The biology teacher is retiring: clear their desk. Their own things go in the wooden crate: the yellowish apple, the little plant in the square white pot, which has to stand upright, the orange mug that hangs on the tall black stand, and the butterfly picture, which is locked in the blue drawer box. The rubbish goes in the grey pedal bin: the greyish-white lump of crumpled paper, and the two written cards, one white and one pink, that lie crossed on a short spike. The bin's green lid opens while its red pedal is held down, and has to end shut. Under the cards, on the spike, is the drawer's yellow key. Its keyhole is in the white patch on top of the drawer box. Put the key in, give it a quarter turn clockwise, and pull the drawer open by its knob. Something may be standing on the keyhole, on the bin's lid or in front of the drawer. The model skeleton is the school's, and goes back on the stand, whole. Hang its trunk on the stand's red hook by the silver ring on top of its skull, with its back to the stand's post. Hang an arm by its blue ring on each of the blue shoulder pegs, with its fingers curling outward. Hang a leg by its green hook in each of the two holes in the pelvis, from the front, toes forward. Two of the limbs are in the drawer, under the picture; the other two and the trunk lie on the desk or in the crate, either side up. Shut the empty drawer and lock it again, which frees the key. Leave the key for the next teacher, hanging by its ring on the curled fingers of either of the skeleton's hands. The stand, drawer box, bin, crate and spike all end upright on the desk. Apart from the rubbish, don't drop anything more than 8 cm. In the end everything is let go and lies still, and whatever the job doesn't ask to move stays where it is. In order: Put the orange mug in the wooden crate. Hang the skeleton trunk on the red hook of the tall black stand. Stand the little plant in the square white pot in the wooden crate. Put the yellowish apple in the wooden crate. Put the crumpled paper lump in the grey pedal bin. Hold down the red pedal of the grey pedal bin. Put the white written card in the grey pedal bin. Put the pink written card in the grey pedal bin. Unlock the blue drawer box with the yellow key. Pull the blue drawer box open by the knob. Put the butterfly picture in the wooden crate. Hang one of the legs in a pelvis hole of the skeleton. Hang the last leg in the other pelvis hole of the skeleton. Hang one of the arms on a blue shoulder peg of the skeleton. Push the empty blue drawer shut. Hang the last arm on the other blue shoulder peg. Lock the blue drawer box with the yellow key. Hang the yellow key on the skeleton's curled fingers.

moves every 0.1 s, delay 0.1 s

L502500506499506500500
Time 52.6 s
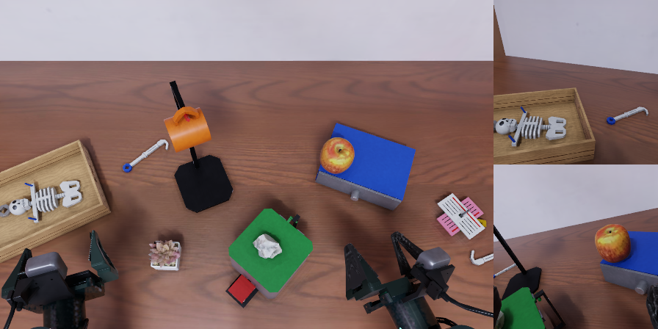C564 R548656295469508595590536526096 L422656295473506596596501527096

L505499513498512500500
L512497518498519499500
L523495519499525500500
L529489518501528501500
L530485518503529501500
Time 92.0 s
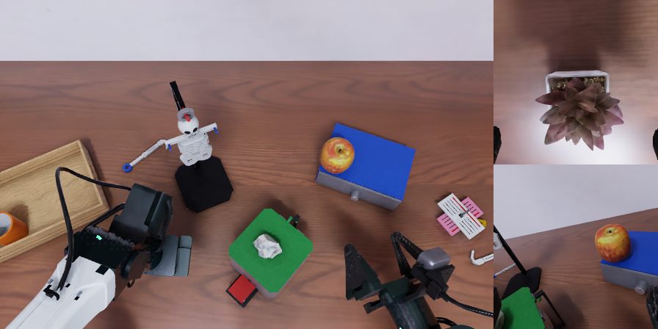C564 R548656295469508595590536526096 L456688296501597524600501490085

L499535497497494500500
L501528500499495499500
L502524501500496499500
L501518501500497499500
L501514500
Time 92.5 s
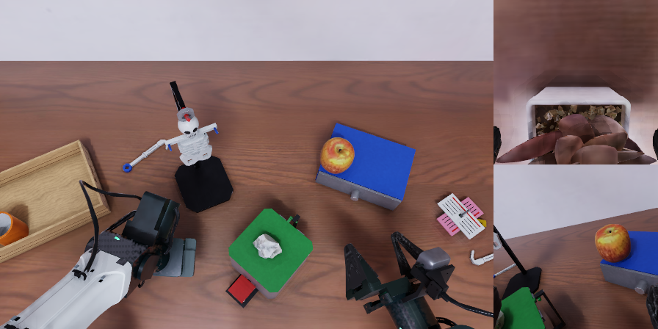C564 R548656295469508595590536526096 L456698298501597525600500493085

L500509498500499500500
L500506497
L500504495
L500503496
L500502497
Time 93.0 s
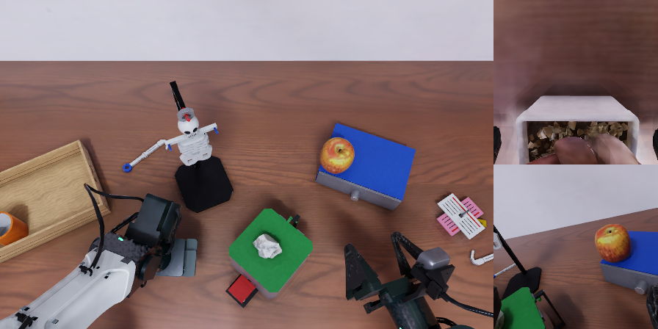C564 R548656295469508595590536526096 L456700298501597525600500493085

L500502497
L500501498
hold
hold
hold
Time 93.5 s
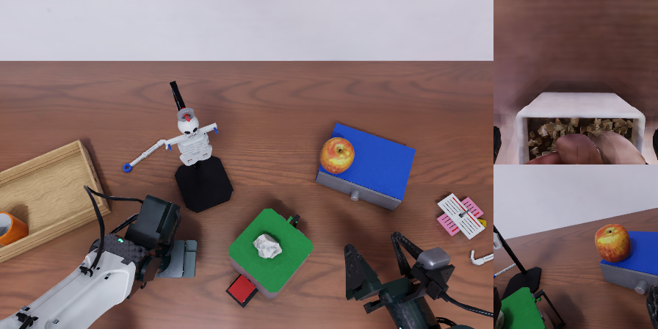C564 R548656295469508595590536526096 L456700297501597525600500495085

L500500500500500500460
L500500500500500500460
L500500500500500500475
L500500500500500500489
L500500500500500500490
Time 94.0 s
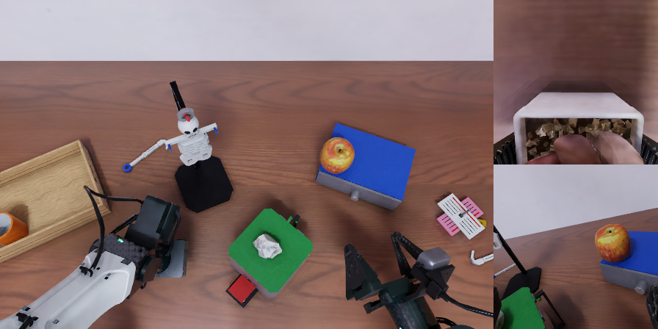C564 R548656295469508595590536526096 L456700297501597525600500495050

L500500500500500500490
L503484508503500499490
L505469516507500498490
L506460516507500497490
L506455518508500497490
L502468507503501499490
L498482497499501500490
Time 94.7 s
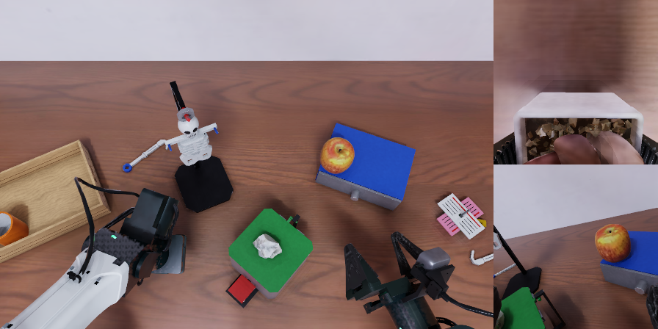C564 R548656295469508595590536526096 L457692298501597526600500495050

L499488498
L501488504
L502488507503501499490
L502488507503501499490
L502488507503501499490
L502488508503501499490
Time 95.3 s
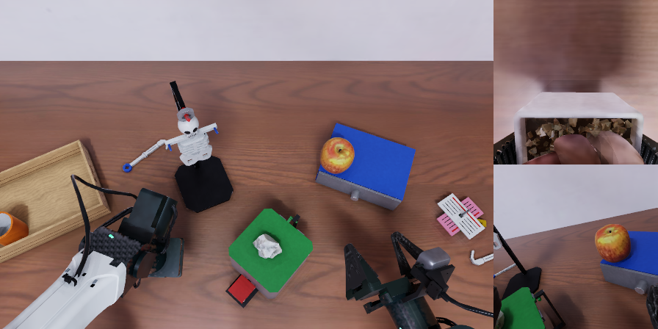C564 R548656295469508595590536526096 L456692295500598522600501495050

L503489508503501499490
L502492506
L500496503
hold
hold
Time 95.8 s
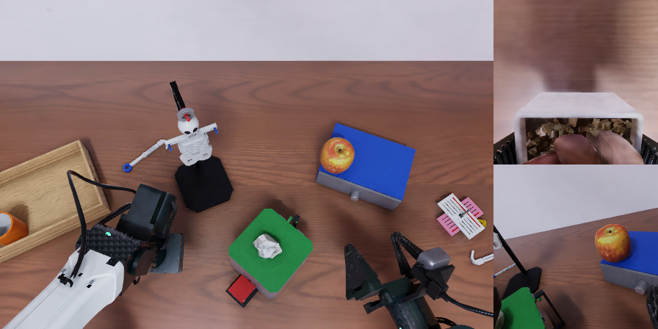C564 R548656295469508595590536526096 L456689297501597525600500494050

hold
hold
hold
L485497508500498499490
L470493516501496500490
L453490523501496501490
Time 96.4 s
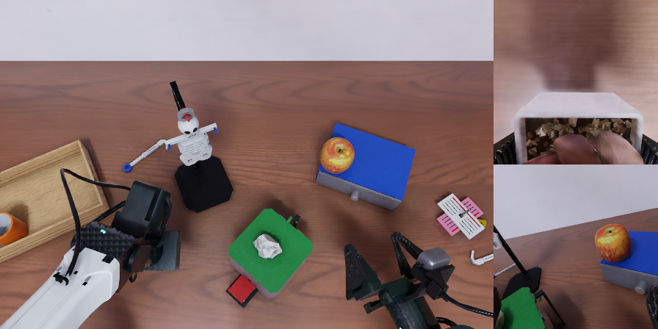C564 R548656294469508595590536526096 L449687301500597526600500500050

L445491524
L437493524498501501490
L434496522497502501490
L433496522497503500490
L433495523498504500490
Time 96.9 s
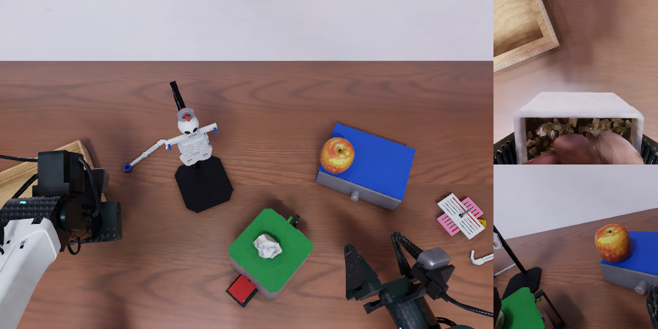C564 R548656295469508595590536526096 L419680312496596527600501510050

L434495525498504499490
L435495525498504499490
L435498526499504499490
L436500527499503499490
L438505528499503499490
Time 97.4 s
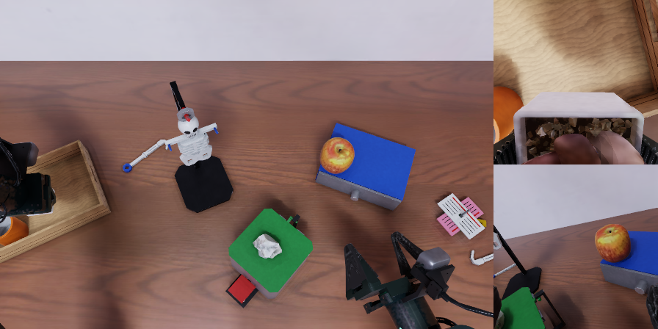C564 R548656295469508595590536526096 L391675321495596526599502512050

L440509529499503498490
L452516523498503498490
L462522518498503498490
L479524512499503498490
L488524509499502498490
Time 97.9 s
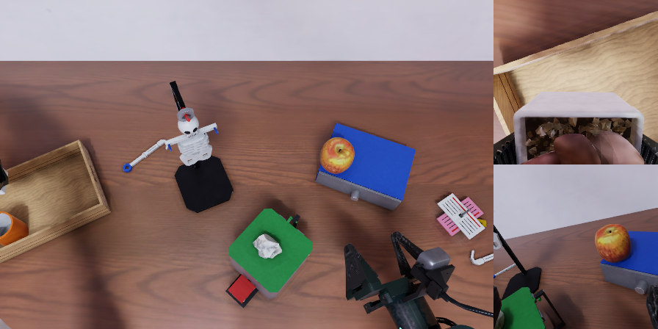C564 R548656295469508595590536526096 L370678330494597525599503512050

L496519506500502497490
L498514507
L500512505
L500512505
L500513504
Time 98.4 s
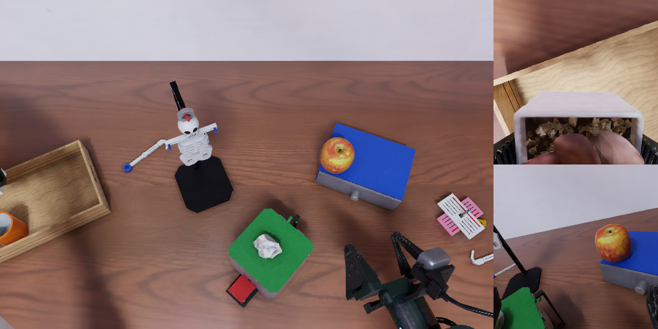C564 R548656295469508595590536526096 L369679331495596526599502511050

L500513504
L501511502
L501506501
hold
hold
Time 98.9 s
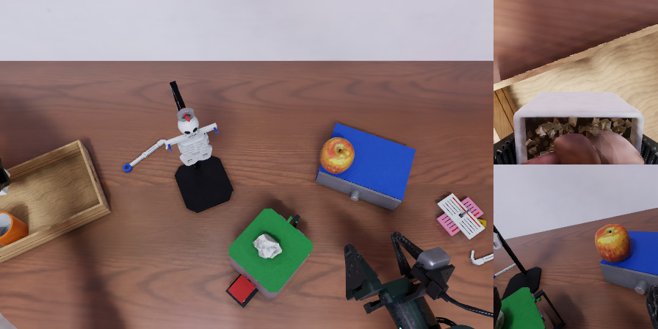C564 R548656295469508595590536526096 L369682332497597526599500510050

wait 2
L503513498498500499490
L505526496497500499490
L506536495497500498490
L508543493496500498490
L507539494496500498490
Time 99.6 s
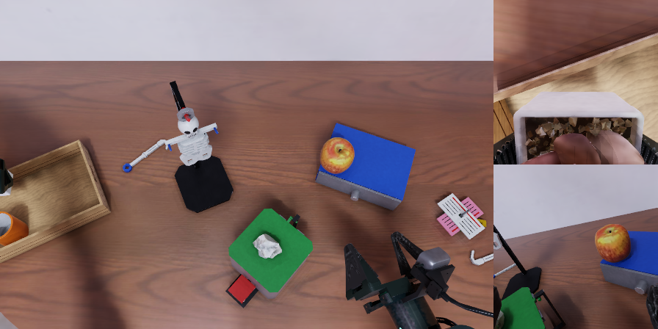C564 R548656295469508595590536526096 L368691333496596527599501510050

L507532495497500499490
L506523496
L506518496
L506513495
L507511495
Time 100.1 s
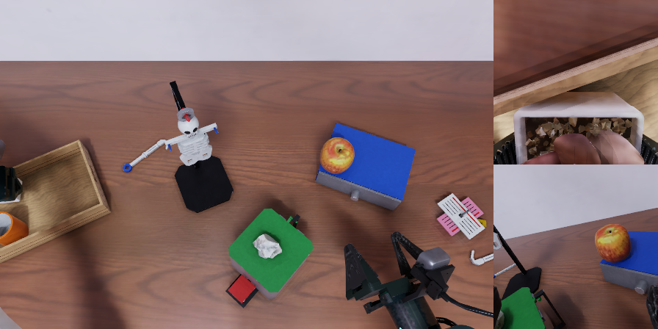C564 R548656294469508595590536526096 L367696333496596528599501510050

L507509495
L507508495
L507508494
L507509495
L505507495
L503504497
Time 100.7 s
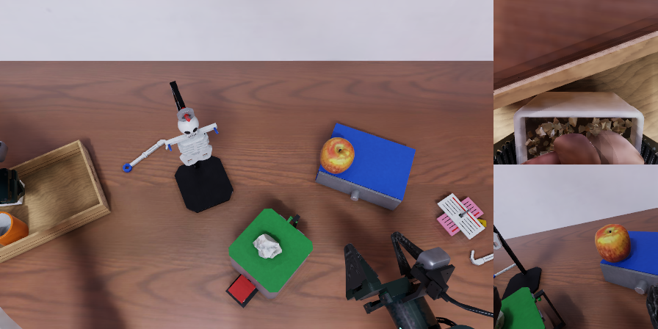C564 R548656295469508595590536526096 L368698332497596526599500510050

L502502499
hold
hold
hold
hold
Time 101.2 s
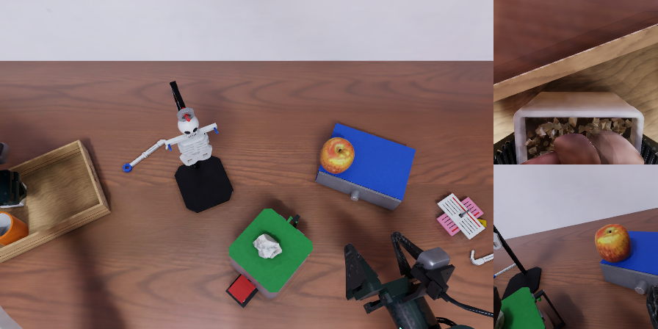C564 R548656295469508595590536526096 L369698332497597525600501510050

hold
hold
L500500500501500500518
L500500500501500500518
L500500499500500500512
hold
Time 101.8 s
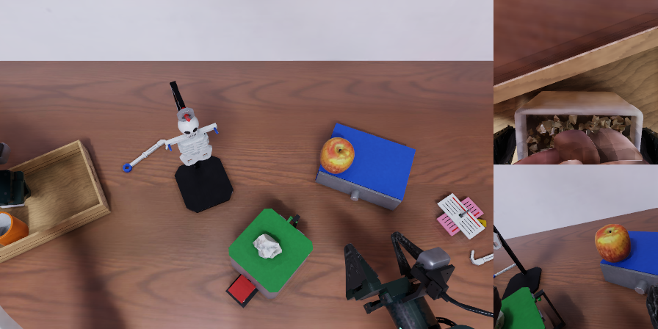C564 R548656295469508595590536526096 L369699332496597525599501510066

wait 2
L496480503503500502500
L491461507505500504500
L493447503505500504500
L493434502507500505500
L501430491506501504500
L509433479504501502500
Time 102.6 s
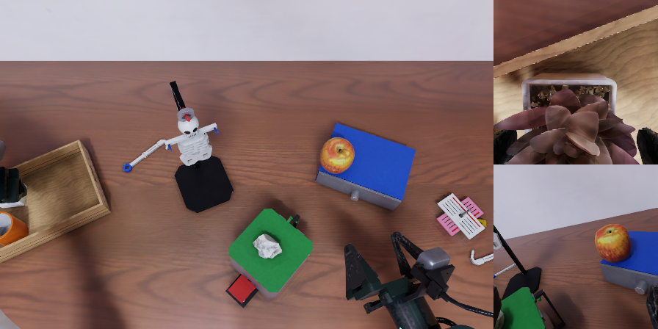C564 R548656294469508595590536526096 L371688329497597524599500510066

L514432471504501502500
L517431465504501503500
L521429461505501503505
L523429459505501503505
L526432458504501503505
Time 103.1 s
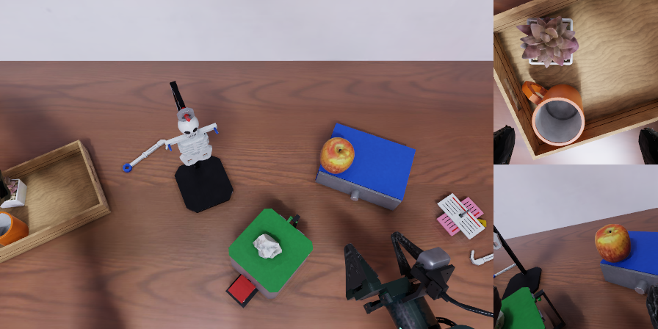C564 R548656294469508595590536526096 L381660313497597524599501511071

L530435458503502502500
L539445463502504501500
L544450470503504502500
L552459482505504503500
L561469490504503502500
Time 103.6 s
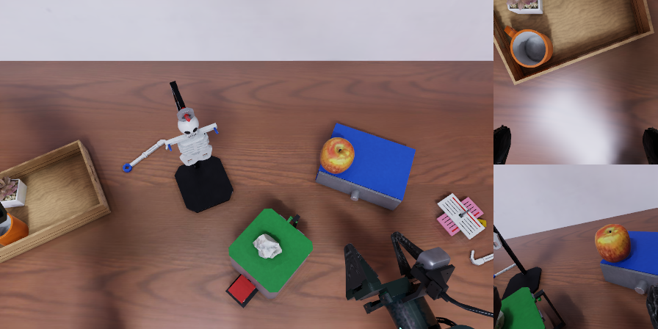C564 R548656294469508595590536526096 L398643300499597523600500507073

L568482498504503501506
L572494502502502500506
L575498506503504500505
L574497509505506501500
L573495509507508501500
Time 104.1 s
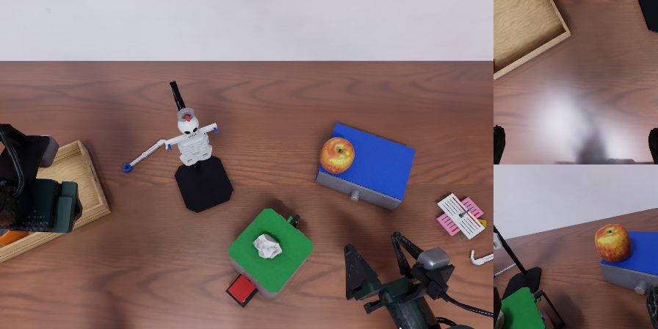C564 R548656294469508595590536526096 L431640303503596527599500490081

L573495509507509501500
L573495509508509500500
L574495510508509500500
L575496512507510500506
L576494515507510499506
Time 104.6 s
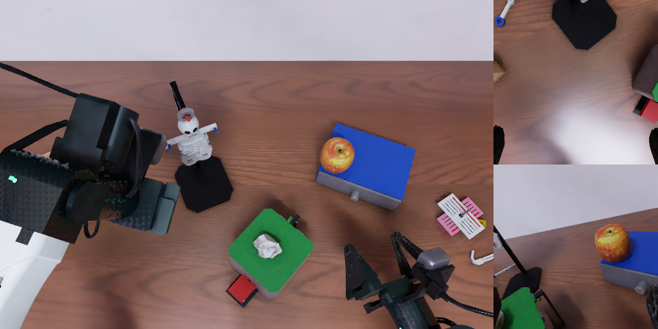C564 R548656294469508595590536526096 L466641306510594532594501467083

L576490516509511498505
L576489515510512497500
L574491516509512497500
L571493518508512497500
L565503524507513497500
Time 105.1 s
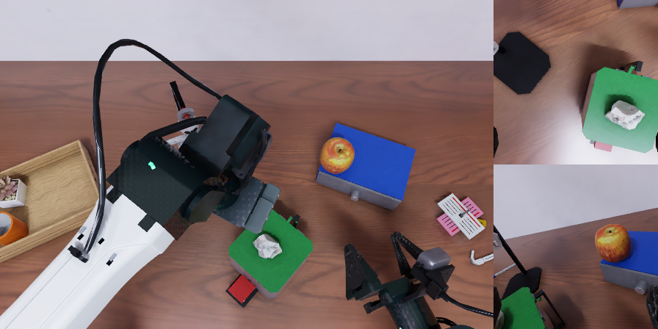C564 R548656294469508595590536526096 L499641311521591537585502447088

L561512528507514496500
L554522536506515496505
L551527540506518495505
L550532543506521494500
L549535544506523494500
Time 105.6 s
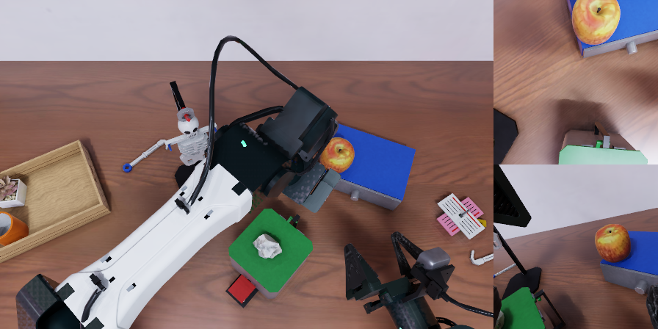C564 R548656294469508595590536526096 L525656328535585539573501432092

L545536544506523494500
L541537543505522495500
L533527534505520495500
L527516526505517495500
L516501516504512496500
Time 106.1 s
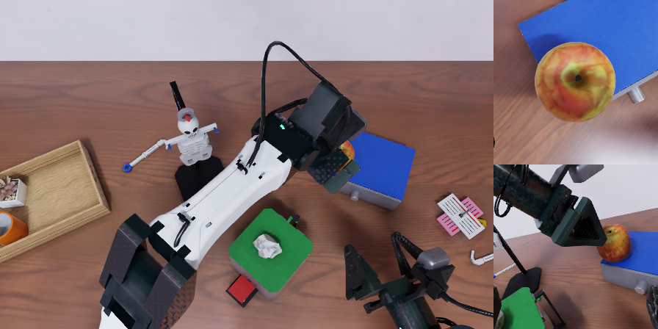C564 R548656294469508595590536526096 L539673341546583531557500418092

L510491512504508496500
L504488509504505496500
L501491508503503497500
L500493508503502498500
L499494507502502499500
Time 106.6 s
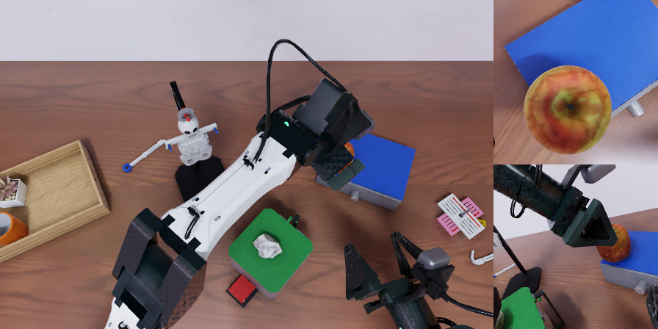C564 R548656294469508595590536526096 L541672342550581531553500415092

L499494507
L500495505
hold
L501503499
L500503499
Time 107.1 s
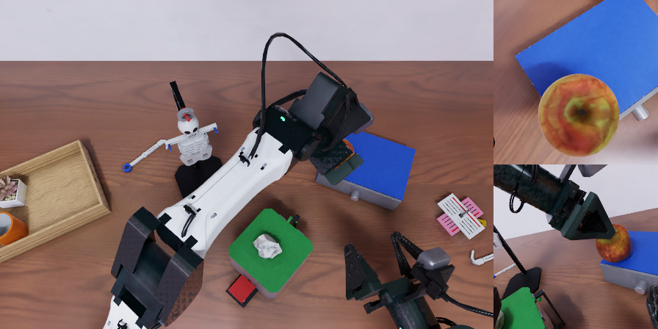C564 R548656294469508595590536526096 L541670344551580532552501414092

hold
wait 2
L501516495498500502500
L503533491495499503500
L504540492496499503500
L504544494496499503500
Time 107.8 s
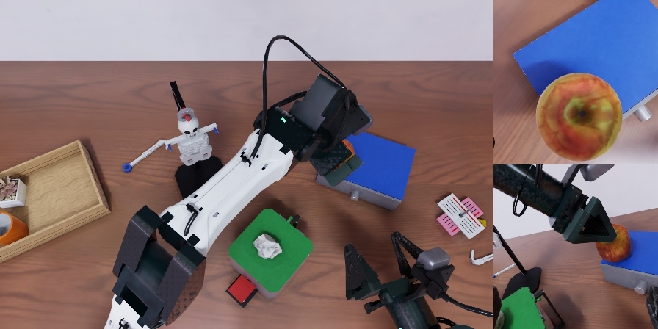C564 R548656294469508595590536526096 L541677344550581531552501414092

L506537495497499502500
L507530496
L509518498499499500500
L510508499501499499500
L508503500
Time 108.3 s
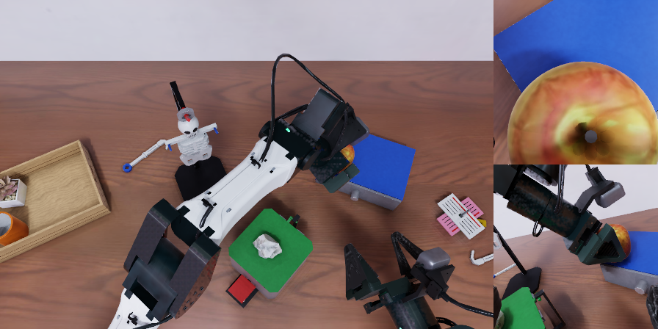C564 R548656294469508595590536526096 L543685345550581530551500414092

L506498501
L505498500
L505498500
L505498500
L505498500
L505498500
L505498500
L504499499
L503499499
